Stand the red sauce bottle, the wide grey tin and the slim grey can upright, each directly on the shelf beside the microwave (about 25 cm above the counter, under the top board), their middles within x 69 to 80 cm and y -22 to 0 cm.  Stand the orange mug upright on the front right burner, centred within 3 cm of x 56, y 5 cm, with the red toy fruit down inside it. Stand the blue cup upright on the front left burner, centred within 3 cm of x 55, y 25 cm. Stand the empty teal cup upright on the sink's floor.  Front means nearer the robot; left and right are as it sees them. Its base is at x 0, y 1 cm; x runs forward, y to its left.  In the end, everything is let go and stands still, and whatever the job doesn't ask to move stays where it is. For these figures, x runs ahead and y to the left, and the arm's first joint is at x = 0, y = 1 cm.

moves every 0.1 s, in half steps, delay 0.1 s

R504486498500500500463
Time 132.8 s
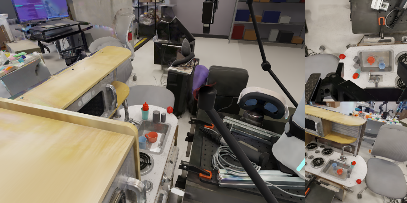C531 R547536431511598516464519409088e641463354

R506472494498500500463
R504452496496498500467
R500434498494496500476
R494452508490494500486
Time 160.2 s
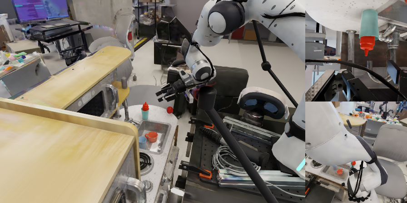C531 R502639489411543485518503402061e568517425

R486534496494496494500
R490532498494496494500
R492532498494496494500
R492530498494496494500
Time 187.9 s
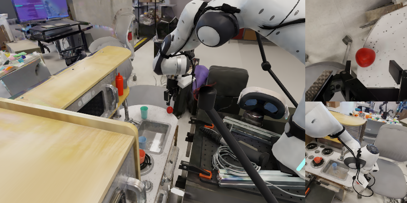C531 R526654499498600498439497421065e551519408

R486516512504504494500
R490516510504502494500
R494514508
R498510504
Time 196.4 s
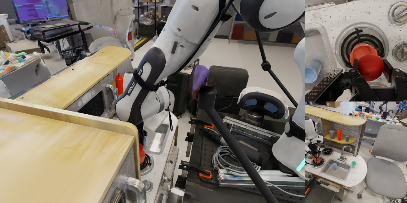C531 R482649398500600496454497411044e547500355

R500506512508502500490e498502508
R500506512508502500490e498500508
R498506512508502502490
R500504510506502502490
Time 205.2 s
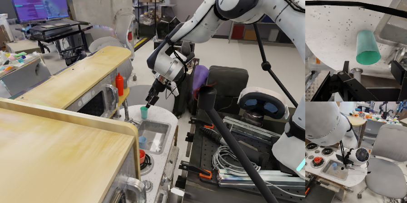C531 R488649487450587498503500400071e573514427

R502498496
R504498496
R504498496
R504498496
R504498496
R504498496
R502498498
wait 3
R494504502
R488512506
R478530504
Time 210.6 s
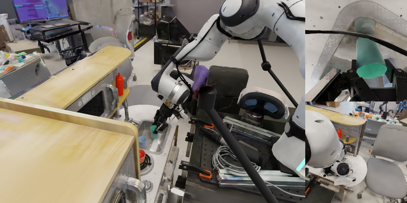C531 R498674458453588490520499402049e579526435

R492502498
R494498498
R494494498
R494494496
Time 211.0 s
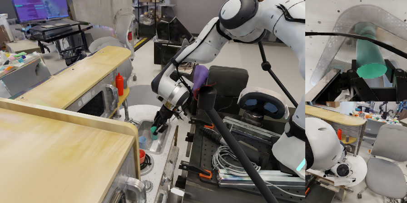C531 R498676458453588490520500402049e580528436

R494494496
R494494496
R494494496
R496494496
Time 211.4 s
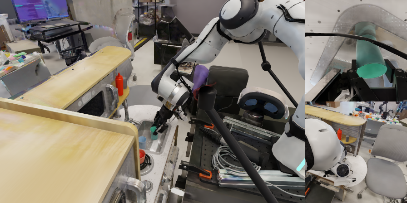C531 R498676458452587490521500402049e580529436

R498494498500502502517
R500494498500502502517
R500494498500500500517
R500494498500500500511
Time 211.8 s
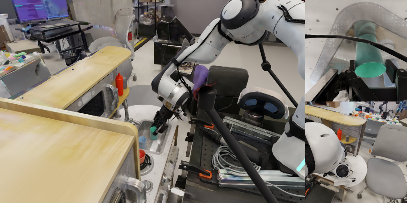C531 R498675458451587490520500402058e582529437

R502496498
R502496498
R502496498
R502496498
R502496498
R502496498
R502496498
R502496498
R502496498
R502496498
R502496498
hold
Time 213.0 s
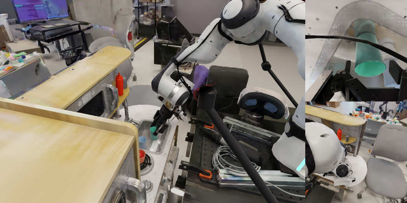C531 R497675458451587490520500402066e582529437

hold
hold
hold
hold
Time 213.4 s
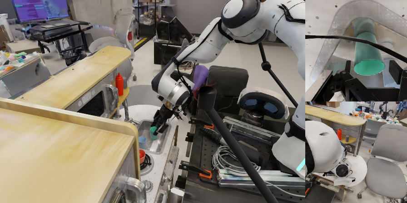C531 R498674457451587490520500402066e582528437

hold
R508490498
R514478496
R520452498
R524430500
R512424492498500504500
R500428482496500506500
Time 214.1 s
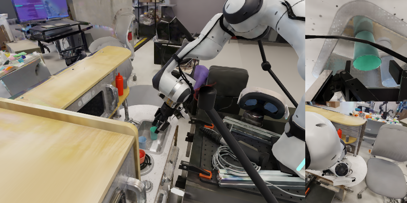C531 R500670458452587491520501402066e583524437

R476446446496500510506
R461464418494498512506
R453484406496498514506
R449500412496500514500e550586538
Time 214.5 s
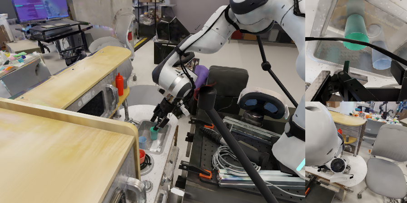C531 R496661450449586490520500402071e587520437

R452520442496502512500
R454532470496502512500
R460534492496504510500
R460532508498506510500
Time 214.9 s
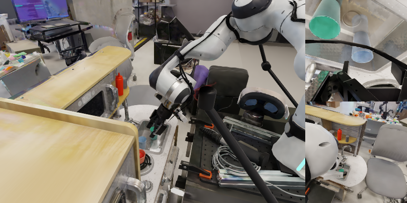C531 R492662438448584487523499403072e590527440

R464522518500506508500
R468514522500506508500
R472510522500506508500
R474506522502506506500
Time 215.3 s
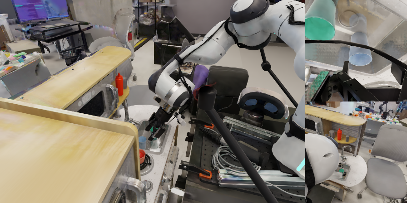C531 R491665437447583487522499402072e590531441

R476504520502504506500
R476504518500504506500
R482506516500504506500
R488506512498504504500
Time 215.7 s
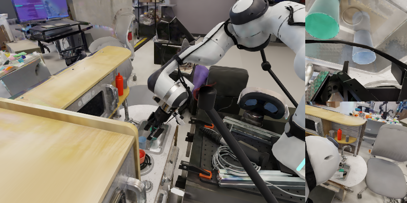C531 R488665439445583488522500402072e590533441

R494504506
hold
hold
R500494496
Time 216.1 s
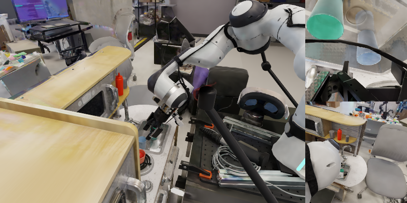C531 R487666440444582488520500402072e590535441

R500494496
R502496498
R504498498
R504498498
R504498498
R504498498
R504498498
R504498498
R504498498
R504498498
R504498498
R504498498
hold
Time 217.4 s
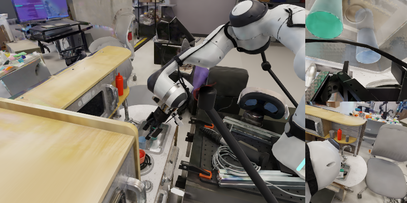C531 R487666440444582488520500402072e590535441

hold
hold
hold
hold
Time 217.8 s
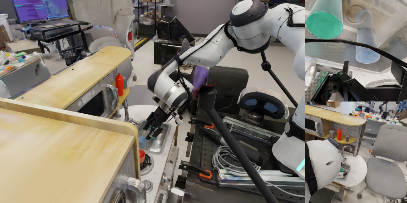C531 R488665440444582488520500402072e590534441

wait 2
R490508500
R482514502
R472530502
R462542502
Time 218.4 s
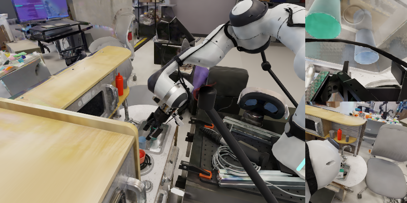C531 R487666439444582487521499402072e589535441

R460546502
R462548502
R468546502
R474544504
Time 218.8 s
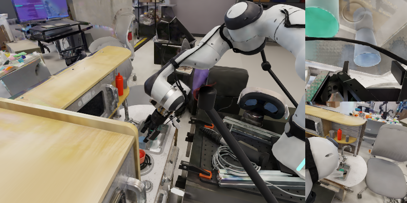C531 R484669438445582487522499402072e585536440

R480538504
R484534504
R488528504
R488524506
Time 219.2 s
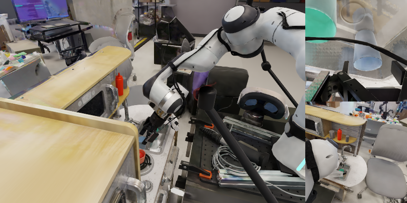C531 R483672438445582487521499402072e583539439

R488522506
R488520506
R488520506502502502460
R490518504502502502460
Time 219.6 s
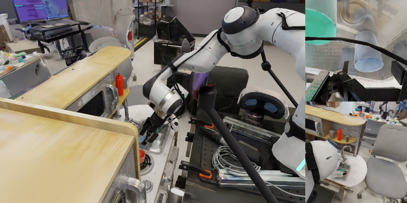C531 R482673438445582487521499402070e583540439

R492514502502502502460
R494506502502502500460
R496500502502502500460
R502500502502500500460
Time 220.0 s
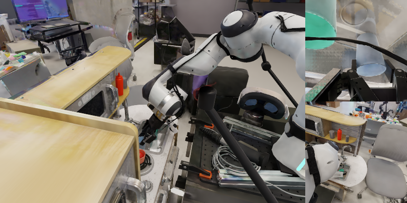C531 R481675438444582487520499402048e583543439

R504500502502500498460
R504500502
R504500502
R504500502
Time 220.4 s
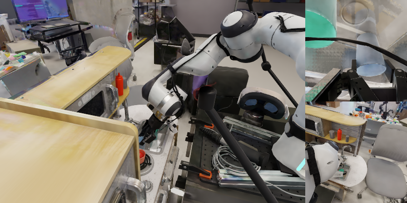C531 R481675438444582488520499402048e583543439

R504500502
R504500500
R504500500
R504500500
R504500500
R510486498
R514472496
R514428494
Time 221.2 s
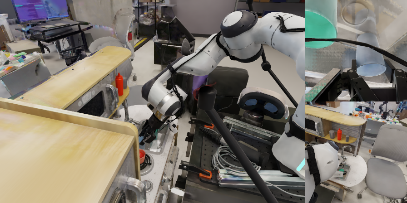C531 R481675438444582489519500402048e583542439

R512386492
R508344488498492502490
R510320488498488502490
R508326466498482502490
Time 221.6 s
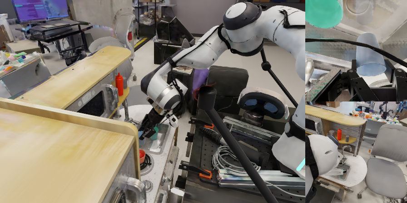C531 R480664440444582490519501402048e583534438

R506344446496478500490e500312444
R505378398494470498490
R505406358494464494490
R505440322494458492490
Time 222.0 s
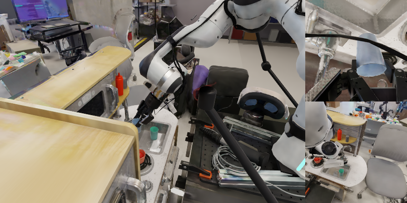C531 R476643434443581486528503404048e582513433

R505462306494454492490
R503482300496452492490
R501496302496454494490
R499504306496454494490e450484452
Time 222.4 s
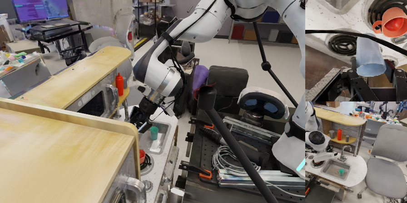C531 R472638407448582474548503413048e575505424

R497510308494454496490
R495516310494456496490
R495524312494456494490
R493528324494464494490
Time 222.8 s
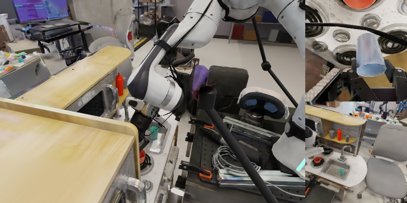C531 R469638382455582465565503424048e567505418

R489530336494470494490
R485530370494480496490
R483532400494488496490
R486542444496496498490
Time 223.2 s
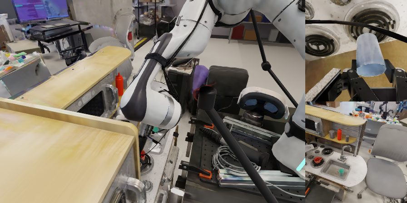C531 R468642354463582457578502437048e556508407

R488550476
R494550494
R498548500
R500538498
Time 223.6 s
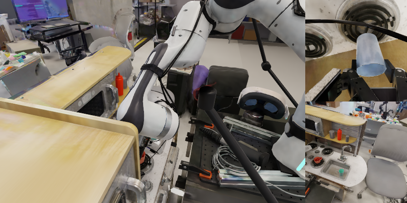C531 R466648349464583457578501438048e552513405

R502530496
R502520494
R504514496
R502508496
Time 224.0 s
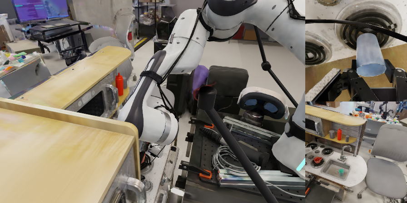C531 R467653349464583457577500437048e551517406

R502504496
R502502496
R502500496
R502500496
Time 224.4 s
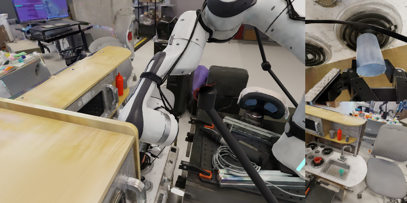C531 R467653349464583457577501437048e551518406

R504500496
R504500496496498498518
R504498496496500498518
R504496494496500498518
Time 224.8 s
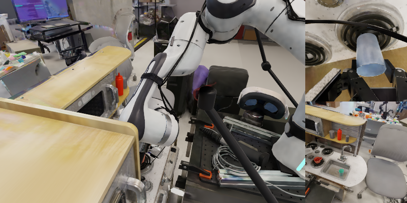C531 R467654350464583457578502438051e551519407

R504494494496500498511
R504494494
R504496496
R504496498
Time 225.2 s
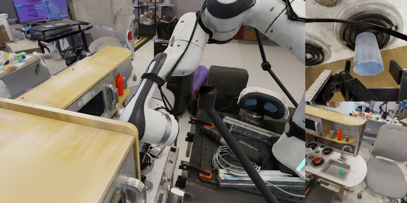C531 R467654349464582455578500438066e551519407

R502496500
R502496500
R502496500
R502496500
R502496500
R502496500
R502496502
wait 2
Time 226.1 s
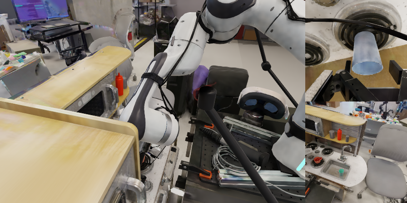C531 R467654349465582455578500438066e551519407

hold
hold
hold
hold
